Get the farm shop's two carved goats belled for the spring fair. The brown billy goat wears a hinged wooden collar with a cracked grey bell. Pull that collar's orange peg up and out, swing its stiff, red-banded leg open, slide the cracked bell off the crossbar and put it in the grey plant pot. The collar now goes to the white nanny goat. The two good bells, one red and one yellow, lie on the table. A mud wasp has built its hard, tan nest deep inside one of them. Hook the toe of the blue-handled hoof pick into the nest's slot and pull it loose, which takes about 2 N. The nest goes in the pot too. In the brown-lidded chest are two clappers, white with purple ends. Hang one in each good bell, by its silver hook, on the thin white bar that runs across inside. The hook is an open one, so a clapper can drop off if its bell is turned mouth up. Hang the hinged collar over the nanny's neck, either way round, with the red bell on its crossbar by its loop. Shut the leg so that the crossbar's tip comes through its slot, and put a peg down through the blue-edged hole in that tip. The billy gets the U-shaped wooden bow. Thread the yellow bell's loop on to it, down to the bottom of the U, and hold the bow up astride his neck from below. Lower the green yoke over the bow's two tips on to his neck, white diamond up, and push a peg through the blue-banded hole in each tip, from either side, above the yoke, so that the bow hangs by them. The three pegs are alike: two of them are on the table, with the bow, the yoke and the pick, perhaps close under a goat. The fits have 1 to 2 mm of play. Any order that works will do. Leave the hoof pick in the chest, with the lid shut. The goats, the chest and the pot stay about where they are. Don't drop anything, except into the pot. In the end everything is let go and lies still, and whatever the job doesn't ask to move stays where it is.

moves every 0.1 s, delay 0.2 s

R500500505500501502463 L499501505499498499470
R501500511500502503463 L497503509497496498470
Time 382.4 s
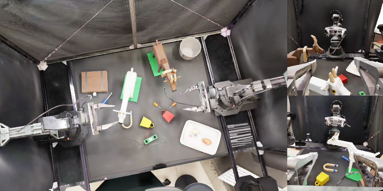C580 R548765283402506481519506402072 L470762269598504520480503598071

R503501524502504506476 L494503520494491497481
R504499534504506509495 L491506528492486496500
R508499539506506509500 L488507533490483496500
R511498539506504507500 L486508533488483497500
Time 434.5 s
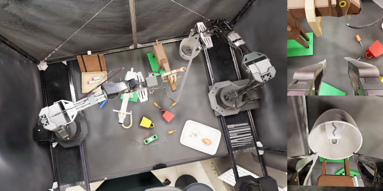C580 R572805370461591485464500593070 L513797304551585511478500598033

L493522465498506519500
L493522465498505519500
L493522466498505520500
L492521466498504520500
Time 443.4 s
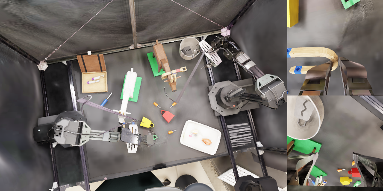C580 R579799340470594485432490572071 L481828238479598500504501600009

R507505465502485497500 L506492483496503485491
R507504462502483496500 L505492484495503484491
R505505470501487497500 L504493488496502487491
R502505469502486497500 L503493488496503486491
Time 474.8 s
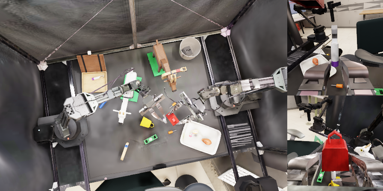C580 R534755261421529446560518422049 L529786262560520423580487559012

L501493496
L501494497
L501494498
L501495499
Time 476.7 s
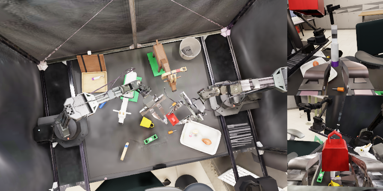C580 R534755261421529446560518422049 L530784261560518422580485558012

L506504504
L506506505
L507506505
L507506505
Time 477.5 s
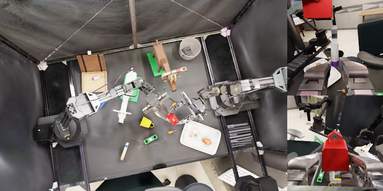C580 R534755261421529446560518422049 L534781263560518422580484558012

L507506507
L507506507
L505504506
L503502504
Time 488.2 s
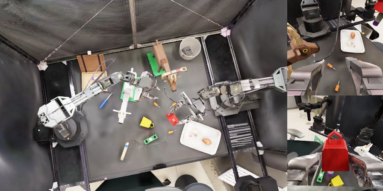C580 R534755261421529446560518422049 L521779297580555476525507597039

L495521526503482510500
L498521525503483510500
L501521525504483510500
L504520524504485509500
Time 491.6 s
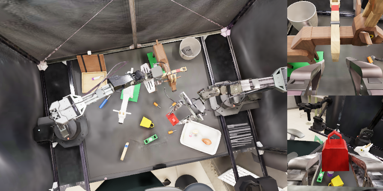C580 R534755261421529446560518422049 L526794321566573520471500596039

L506506501
L506506501
L504503501
L503503501
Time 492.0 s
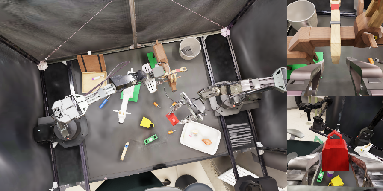C580 R534755261421529446560518422049 L528796321566573520471500596039

L503502500
L502502500
hold
hold
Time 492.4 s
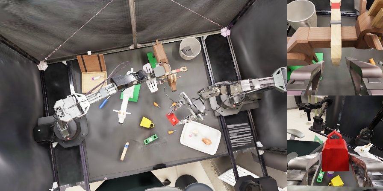C580 R534755261421529446560518422049 L529798322566573520471500596039

hold
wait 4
L500499500500500500467
L500499500500500500467
L499499500500500501479
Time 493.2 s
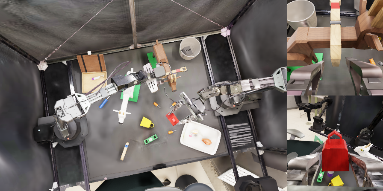C580 R534755261421529446560518422049 L530798322566573520471500596028

L500500499500500501493
L500500500500500500493
L500500499500499500493
hold
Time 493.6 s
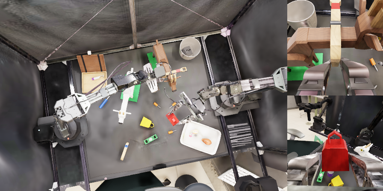C580 R534755261421529446560518422049 L530798322566573520472499596013

hold
hold
hold
hold
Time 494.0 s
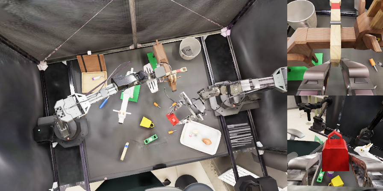C580 R534755261421529446560518422049 L530798321566573520471499596013

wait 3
R502503502500502500490 L498499499499500501490
R503507503499504499490 L498497499499500503490
R508516505498508498490 L496495500499500504490
R512525506498510497490 L496492500499501505490
R513531508498513496490 L494492498499501504490
R513533509497514496490 L491492498
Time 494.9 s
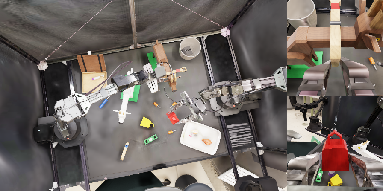C580 R536758263417529453553516417049 L529797321562576519471500596013

R511534510498514497490 L484490496
R510534511499514498490 L476488494
R507534512498515498490 L468486493
R505532512498515499490 L463485493
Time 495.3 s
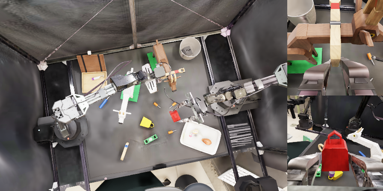C580 R539766266411529465540511409049 L526796319561577518472500596013

R499530513499514500490 L460485494
R494528513500513501490 L458485494
R494521511501510501490 L467489496
R488514511501509502490 L467491495
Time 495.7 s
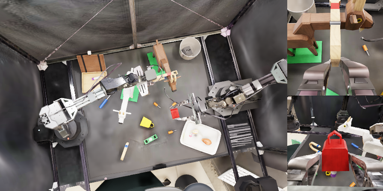C580 R538776270406528482520503402049 L513790314561577518472500596013

R481511511500509503490 L463493494
R481509510501508503490 L466494495
R474498510501507504490 L468491492500500501490
R467489510500507504490 L470488487500501501490
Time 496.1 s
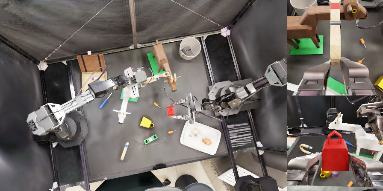C580 R534780273404526491510501400049 L503786312562576518472499596013

R471489510501505504490 L476490488
R478490507501503503490 L483487483500504501490
R483491504501502503490 L487483478501506501490
R487491503 L490486480501506501490
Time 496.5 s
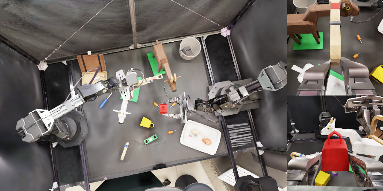C580 R524778276403523498502500400049 L494779307563576518474499597013

R493494502 L496485474501508500490
R497496501 L498486470500509501490
R499498501 L499488473500508501490
R499498500 L503488471501508501490
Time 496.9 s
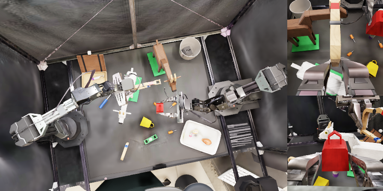C580 R521776277402522500500500400049 L492772300565575515480498598013

L505487472501508500490
L507488474500507500490
L508491478500506500490
L509494482500505500490
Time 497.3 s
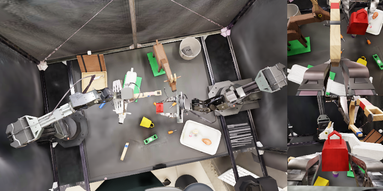C580 R521776276402522499501500400049 L493767287566575508492497600013

L508496484500504500490
L507496487500503500490
L507497490500503500490
L506498493
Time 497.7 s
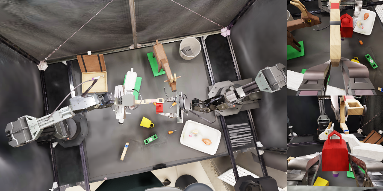C580 R521776277402521499501501400049 L495765281567574505497496600013

L506500495
L506501494500502501490
L507501494
L507501494500502501490
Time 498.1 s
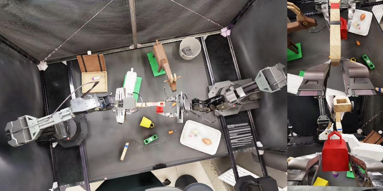C580 R521776277402521500501501400049 L495764279567574504499496600013

L505502497
L505502499
L504504501
L504503501
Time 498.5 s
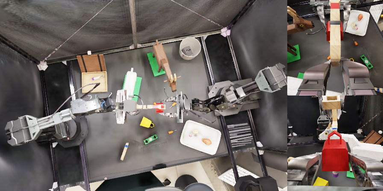C580 R521776277402521500501501400049 L496764277567574503501495600013

L504504501
L504504501
L503503501
L502502501
hold
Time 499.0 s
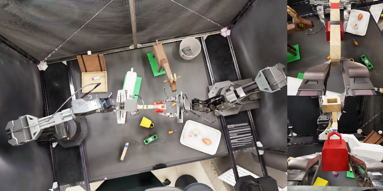C580 R521776277402521500501501400049 L497765277567574503501495600013

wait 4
L501499501
hold
L503501500499500500490
L505499500
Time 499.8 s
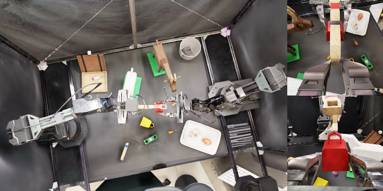C580 R521776277402521500501501400049 L497765277566575503501496600013

L507500500
L509499501499500499490
L506500500
L506499500
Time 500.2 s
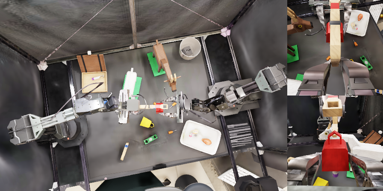C580 R521776277402521500501501400049 L499765277566575502501497600013

L507499500
L507498500
L508498500
L508498499
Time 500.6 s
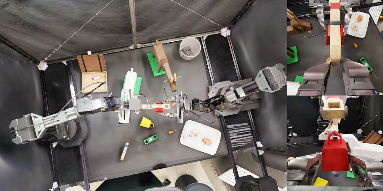C580 R521776277402521500501501400049 L501765277567574501501498600013

L507498498
L508499498
L509498498
L506499498
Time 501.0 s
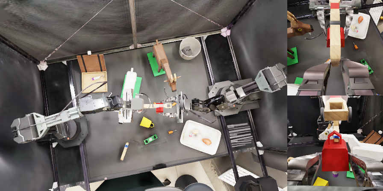C580 R521776277402521500501501400049 L503765277567574501500498600013

L504498498
L504497498
L504498498
L502499498
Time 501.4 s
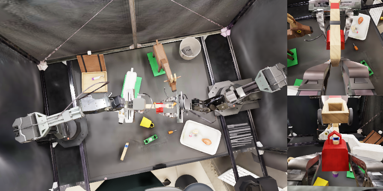C580 R521776277402521500501501400049 L505765277567574501500498600013

L501499497
L501498498
L501498498
L501498498
hold
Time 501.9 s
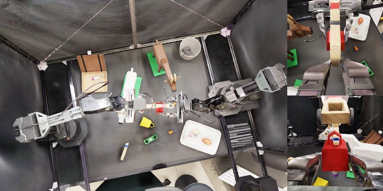C580 R521776277402521500501501400049 L506765277567574501501498600013

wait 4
L501500500
L502500500
L505499501
L508499500
